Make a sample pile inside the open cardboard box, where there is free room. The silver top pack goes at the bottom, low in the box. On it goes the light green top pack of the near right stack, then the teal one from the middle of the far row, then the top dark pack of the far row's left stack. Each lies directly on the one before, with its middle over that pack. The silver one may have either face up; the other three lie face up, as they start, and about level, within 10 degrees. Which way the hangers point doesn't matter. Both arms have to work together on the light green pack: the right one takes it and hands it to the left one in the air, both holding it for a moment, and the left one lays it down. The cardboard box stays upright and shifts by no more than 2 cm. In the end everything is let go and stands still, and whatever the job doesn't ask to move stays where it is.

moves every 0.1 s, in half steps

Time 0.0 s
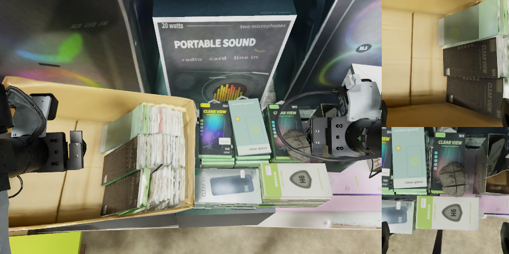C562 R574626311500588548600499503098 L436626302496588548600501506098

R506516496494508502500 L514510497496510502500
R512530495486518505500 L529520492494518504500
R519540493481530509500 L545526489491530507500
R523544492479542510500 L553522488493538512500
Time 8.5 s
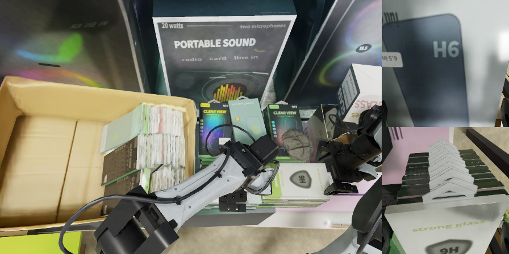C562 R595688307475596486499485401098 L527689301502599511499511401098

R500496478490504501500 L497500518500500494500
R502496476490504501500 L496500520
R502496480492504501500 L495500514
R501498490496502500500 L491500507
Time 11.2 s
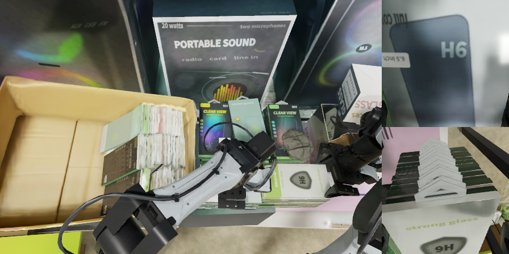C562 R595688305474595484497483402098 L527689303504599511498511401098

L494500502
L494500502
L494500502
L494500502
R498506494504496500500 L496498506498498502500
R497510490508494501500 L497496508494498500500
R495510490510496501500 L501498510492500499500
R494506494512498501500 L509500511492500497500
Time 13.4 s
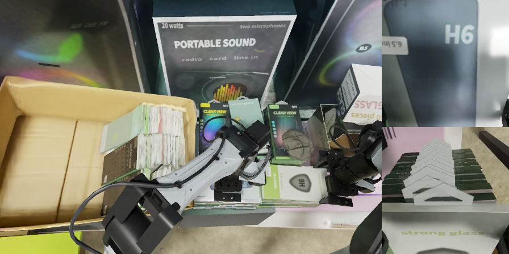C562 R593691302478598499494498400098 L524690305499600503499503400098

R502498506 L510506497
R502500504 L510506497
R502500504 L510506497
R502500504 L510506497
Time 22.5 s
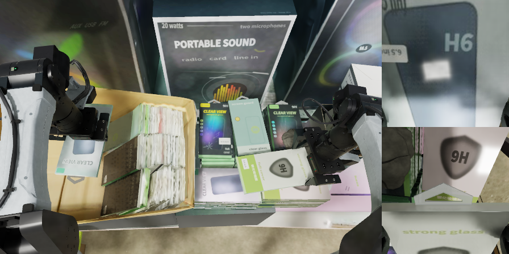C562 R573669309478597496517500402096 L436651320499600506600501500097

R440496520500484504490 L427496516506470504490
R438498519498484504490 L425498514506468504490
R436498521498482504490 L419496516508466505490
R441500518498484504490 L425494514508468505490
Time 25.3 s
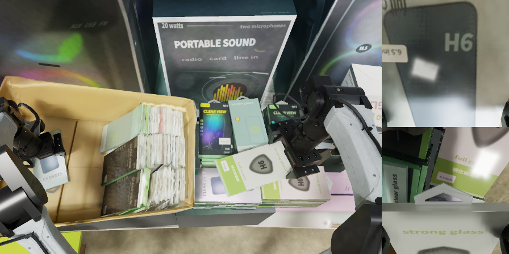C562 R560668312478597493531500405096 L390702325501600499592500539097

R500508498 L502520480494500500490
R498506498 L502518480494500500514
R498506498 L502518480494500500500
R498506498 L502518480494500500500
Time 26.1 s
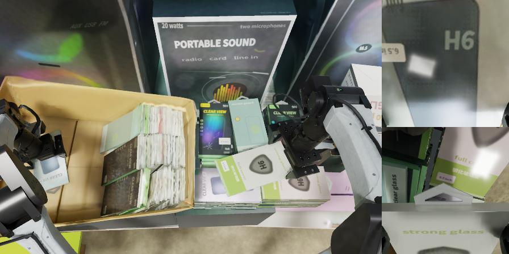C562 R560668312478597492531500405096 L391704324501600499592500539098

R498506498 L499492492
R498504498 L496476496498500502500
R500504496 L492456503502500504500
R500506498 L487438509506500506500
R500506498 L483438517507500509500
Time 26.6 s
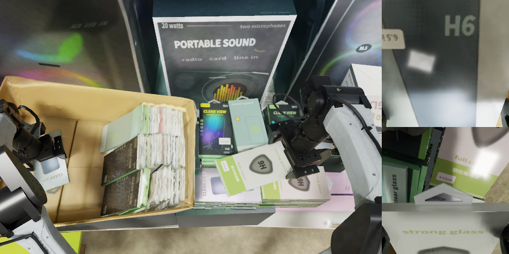C562 R560668312478597492531500405096 L391702323503600496592499539098

R498506498 L483432519509500509500
R498504498 L485428517509500509500
R498504498 L487428515509500509500
R498506498 L487428517509500509500
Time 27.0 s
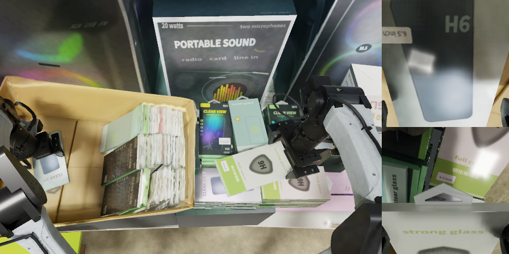C562 R560668312478597492531500405096 L391698323503600495592499539098

R500506498 L487428515511500509500
R500504498 L487432517511500511500
R498504496 L491446513509500509500
R498506498 L493454515509500509500
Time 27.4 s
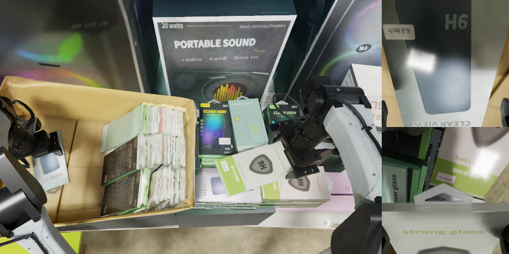C562 R560668312478597492531500405096 L391696323503600495592499539098

R498506498 L495460514509500509500
R500504498 L495460514507500509500
R500504496 L497460512507500509500
R498504498 L497460512507500509500
R498506498 L497460512507500509500
R498506498 L497460510507500509500
R500504498 L497460510507500509500
R500504496 L497460510507500509500
R498504498 L497460510507500509500
R498506498 L497460510507500509500
R500506498 L497460510508500507500
R500506498 L497460510508500507500
R498504496 L497464510506500506500
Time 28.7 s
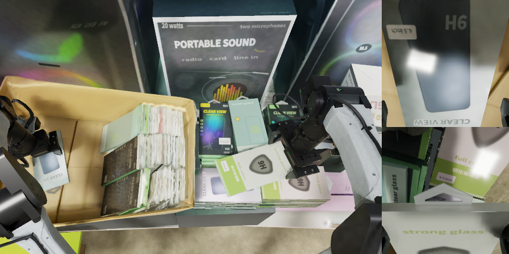C562 R560668312478597492531500405096 L391695323503600496592499539098

R498504498 L497468510506500506500
R498506498 L495470512506500506500
R500504498 L495470510506500506500
R500504498 L495470512506500506500
R498504498 L495470510506500506500
R498506498 L495470510506500506500
R498506498 L495470510508500507500
R500504498 L495470510508500507500
R500504496 L497470508506500506500
R500504498 L497470508506500506500
R498506498 L497472508506500506500
R498504498 L497470508506500506500
R498504498 L497472508504500506500
R500506498 L497472508506500506500
R500506498 L505442508510500507500
R498504498 L515414509511500509500
R498504498 L523374516519500511500
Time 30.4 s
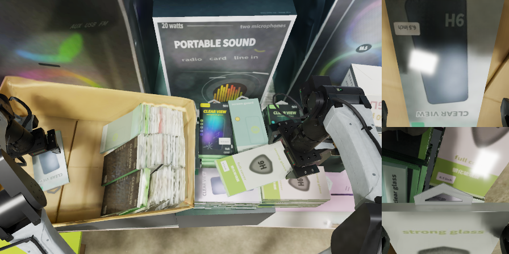C562 R560668312478597492531500405096 L391690323501600498592500539098

R498506498 L528348522523498514500
R500504498 L528340524527498516500
R500504498 L528340522529498516500
R498504498 L548366506523504510500
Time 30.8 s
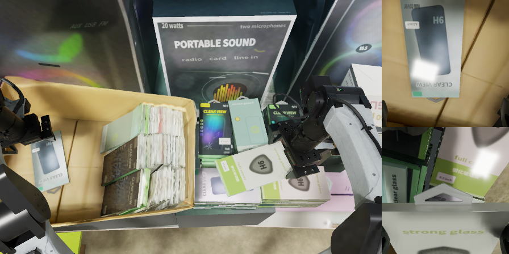C562 R560668312478597492531500405096 L396670324495600507592502538098

R498504498 L567390495520510506500
R498504498 L583422492522520504500
R500504498 L595448493524530502500
R500506498 L577470496520526500500
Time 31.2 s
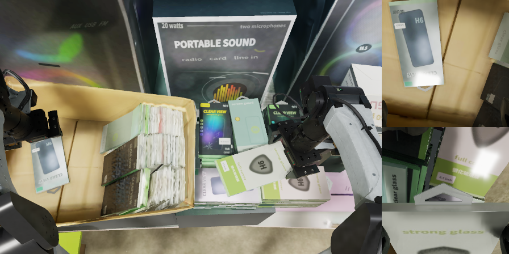C562 R560668312478597492531500405096 L407659322493598517596501529098

R498506498 L577480494518528499500
R498504498 L581486488516530499500
R498504496 L577484488514528497500
R500504498 L581478488516530497500
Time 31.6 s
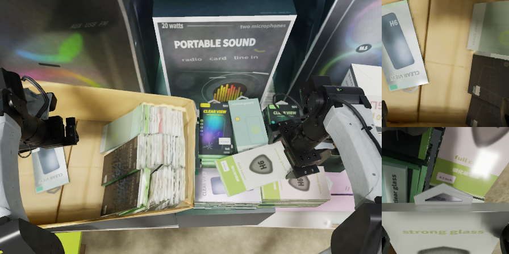C562 R560668312478597492531500405096 L418658320496597525599500516098

R500506498 L583480488518532497500
R500506498 L577484488516530497500
R498504498 L579482488518532497500
R498504498 L585484486518534497500
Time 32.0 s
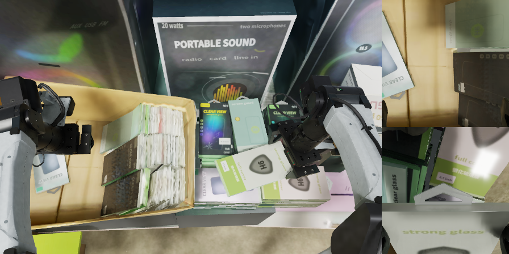C562 R560668312478597492531500405096 L429657318500595532600499502098

R498504498 L577486486514530497500
R500504498 L581482486516530497500
R500504498 L585484486518532497500
R500504498 L577486486514530497500
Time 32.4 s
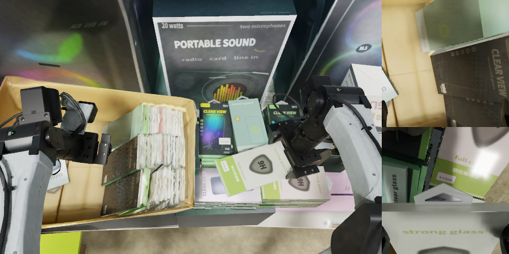C562 R560668312478597492531500405096 L441656315506592539599500486098

R498504498 L577484484514530497500
R498504498 L583486484516532497500
R498504498 L575488484514528497500
R500504498 L578486482514530497500
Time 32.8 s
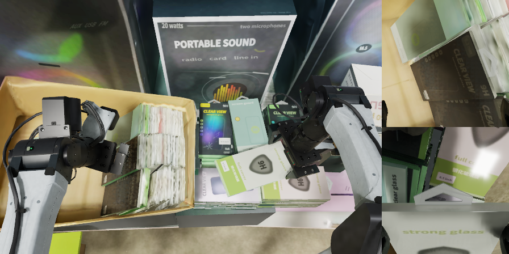C562 R560668312478597492531500405096 L452654313512589544596502471098

R500506498 L582488482516530497500
R498504498 L573490484512528497500
R498504498 L576488482514528499500
R498504498 L582488482516530501500
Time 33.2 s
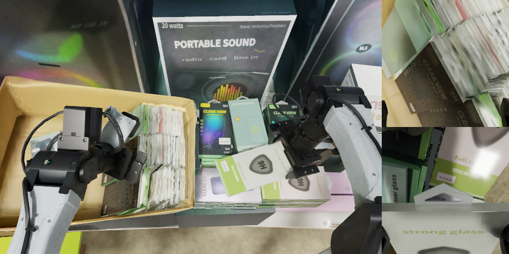C562 R560668312478597492531500405096 L464654311519586548590504457098

R500504498 L565492483512526501500
R500504498 L561490483514524501500
R500504498 L569490483516526503500
R498504498 L561492483514522503500
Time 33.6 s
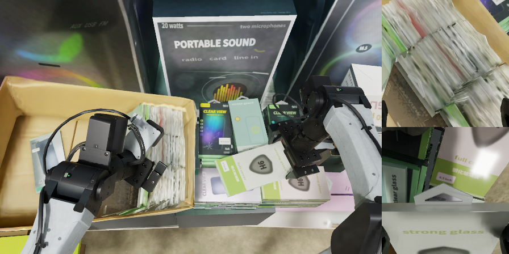C562 R560668312478597492531499405096 L476653308527582551582508444098

R498504498 L561490483514522503500
R498504498 L565492483514524503500
R500504498 L561492485512524501500
R500504498 L563494483512524501500
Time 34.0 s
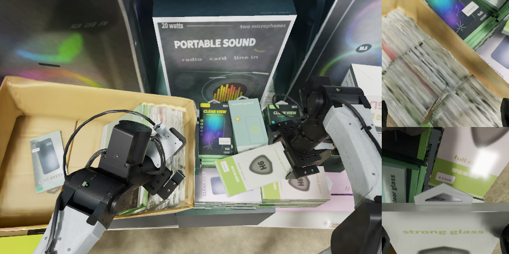C562 R560668312478597492531499405096 L487652306533579552574512434098

L572494481514526501500
L564496481512524503500
L563488489512522501500
L569480495512522499500
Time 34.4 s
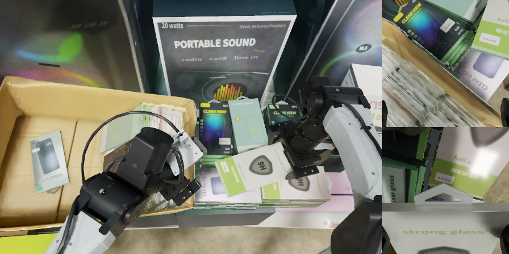C562 R560669312478597491531499405096 L498651304541575552564516425098

L582474498512526499500
L562476503510518499500
L568470503510520497500
L578474498508522495500
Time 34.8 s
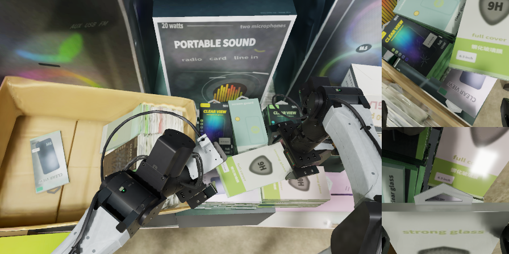C562 R560669312478597491531499405096 L508651303546574548555518419098

L595478495506528494500
L568482497504520494500
L571480495504522494500
L583478492505526492500
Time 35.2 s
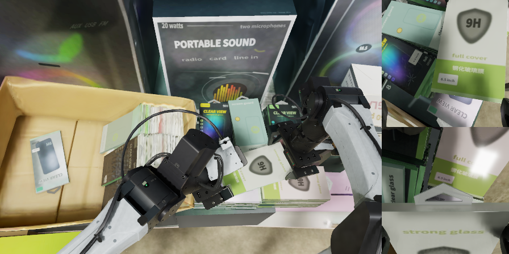C562 R560669312478597491531499405096 L518652302551574544546519414098

L599480489503530492500
L597500493502528494500
L592512497502524494500
L584520498502520494500
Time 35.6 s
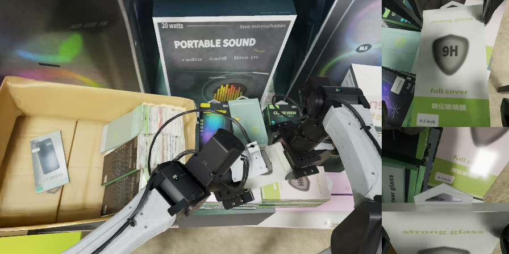C562 R560669312478597491531499405096 L532656302556574537536519409098

L556534496498514498500
L535538493496510502500
L519538491496506502500
L521544492496504502500
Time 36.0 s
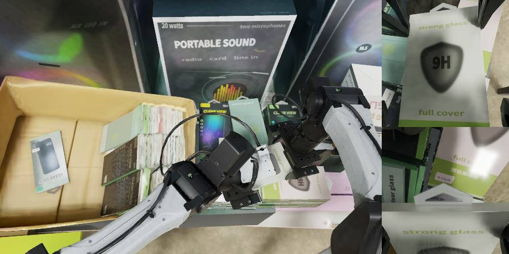C562 R560669312478597491531499405096 L536661302557574536533519408098

L521546494496504504500
L520546496496502504500
L516534495
L514528495
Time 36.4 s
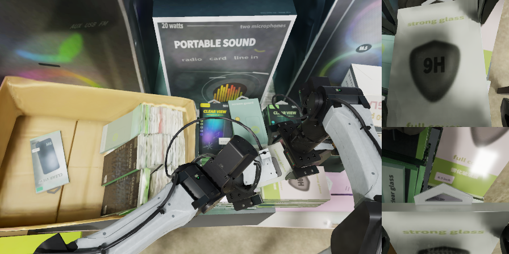C562 R560669312478597491531499405096 L538666303557575534532518407098

L514526497
L512524497
L508512499498500502500
L508496503500500498500
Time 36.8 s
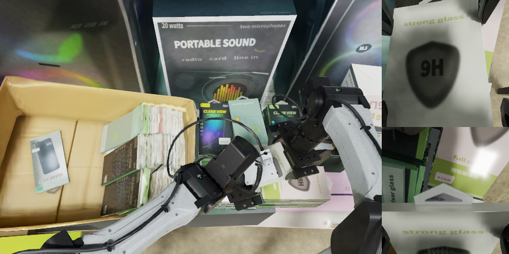C562 R560669312478597491531499405096 L539667303557575534532518407098

L508494503
L508494501
L508494501
L508494501
L508494501
L508494501
L508494501
L508494503
L506494502
L506494500
L506494500
L506494502
L506494502
L506494500
L506494502
L506494502
L506494502
L506494500
L506494502
L506494502
L506494502
L506494502
L506494502
L506494500
L506494500
L506496500
L504496500
L505492510
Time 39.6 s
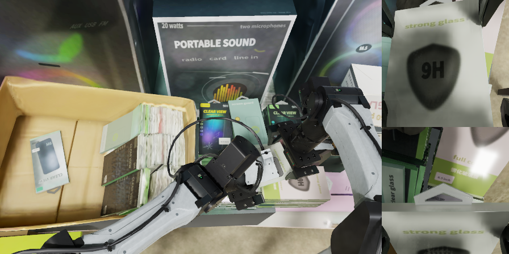C562 R560669312478597491531499405096 L540667303558574534532518407098

L506486521502502496500
L504488524
L500492520
L496496520
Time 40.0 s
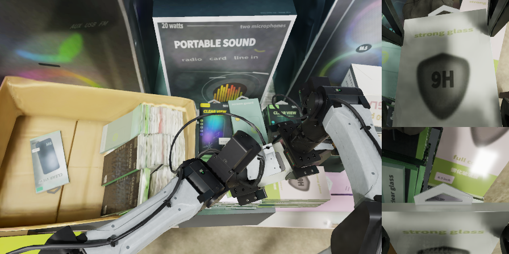C562 R560669312478597491531499405096 L541665306558573535532519407098

L496498520
L493502514496504498500
L489504511490502499500
L489504509488500499500
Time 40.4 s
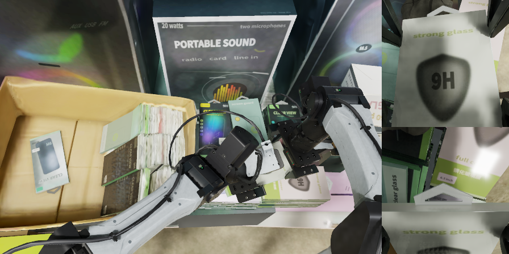C562 R560669313477597492531500405096 L541666307560574532531515406098

L489504511486498497500
L491506511486498497500
L489506511486498497500
L489506513486496497500
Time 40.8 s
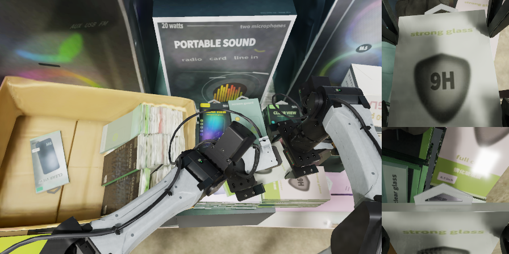C562 R560669313477597492531500405096 L541667307562574526530508405098

L489504513486496497500
L489504513486496497500
L489504515486496497500
L487502515490496497500
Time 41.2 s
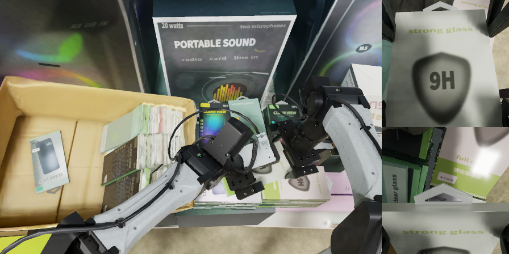C562 R560669313477597492531500405096 L541668307563575521530501405098

L487500515496496498500
L488506505498496502500
L486512497498496504500
L485518491498496506500
L485522485498496506500
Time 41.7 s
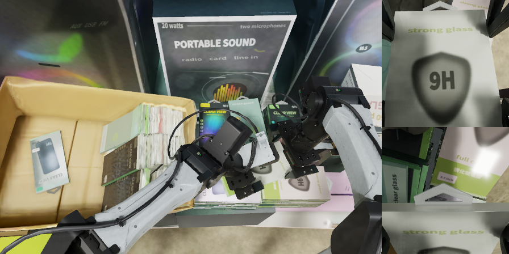C562 R560669313477597492531500405096 L541668307563575520530500405098

L483524483498496506500
L485514493500496506500
L488498501504498502500
L490494503
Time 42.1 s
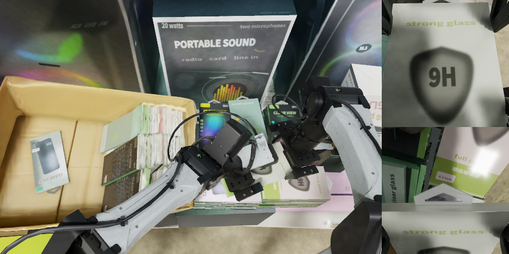C562 R560669312477597492531499405096 L541670306563575520531499405098

L490494501
L490494501
L490494501
L490494501
L490494501
L490494501
L492496499
L492496499
L492496497
L492496497
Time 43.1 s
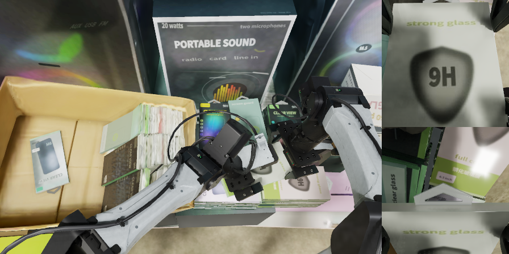C562 R560669312477597492531499405096 L541669307562576521531500405098

L494496498
L494496498
L494496498
L494496498
L494496498
L494498498
L496500498
L498504498
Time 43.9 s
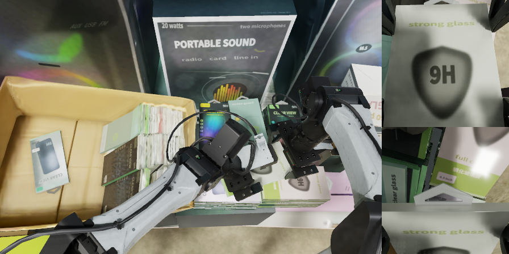C562 R560669312477597492531500405096 L540668306562575522532501405098

L498504498
L498504498
L498504498
L498504498
L498504498
L498504498
L498504498500498502500
L498506500
L500504500
L502504500
L502504500
L500504500
L500504502498498502485
L500504502500498502485
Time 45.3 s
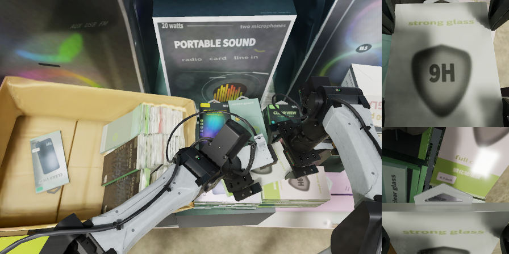C562 R560669312477597492531500405096 L540668306562575522532502405097

L500504500500498500487
L500504500498498500488
L500504500498498502488
hold
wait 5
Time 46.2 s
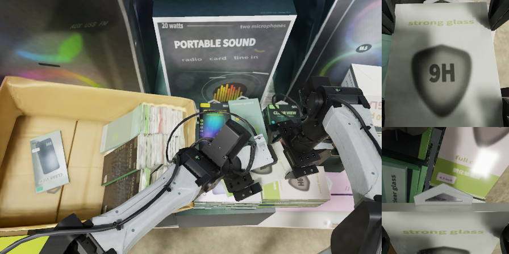C562 R560669312477597492531500405096 L540669306562575522532501405096

R498498500500500498514
L500502502
L500502504
L504498504
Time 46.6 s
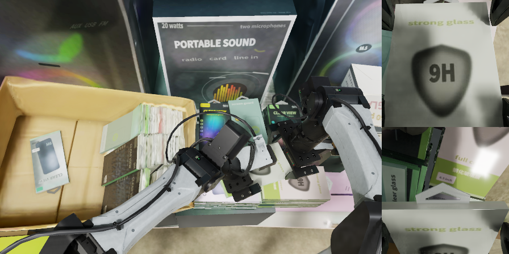C562 R560669312477597492531499405098 L539669306561576522532501405096

L506498504
L506496504
L506496504
L506496504
R502492500 L506496504
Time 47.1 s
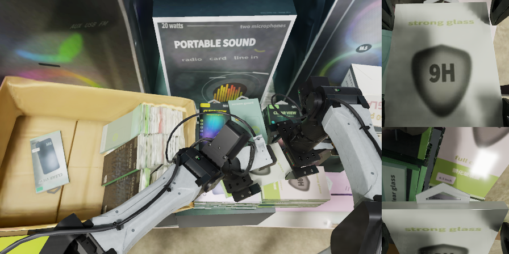C562 R560669312478597492532499405098 L539669306561577522532501405096

R504486502 L506496504
R510472505506502500500 L506496504
R515462511514502503500 L506496504
R513468515516502503500 L506496504
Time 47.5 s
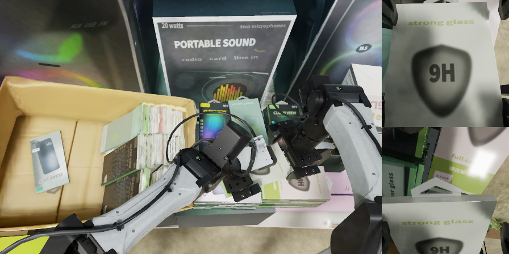C562 R560667312479597491532498405098 L539670306559577523533503406096

R519468515518500503500 L508494503
R523468518520500504500 L508496501
R527468518522500504500 L508496501
R525468520522500504500 L508496501
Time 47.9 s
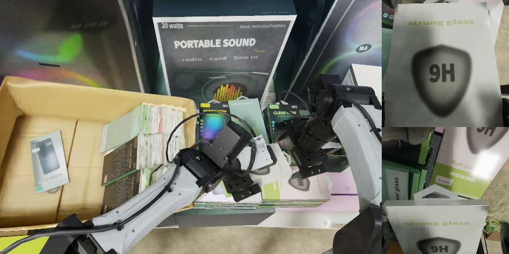C562 R564665312478597495531502405098 L539670306559577523533503406096

R521468518522500504500 L508496501
R519470519522500504500 L508496501
R519470519522498504500 L508496501
R517474517520498504500 L506496500
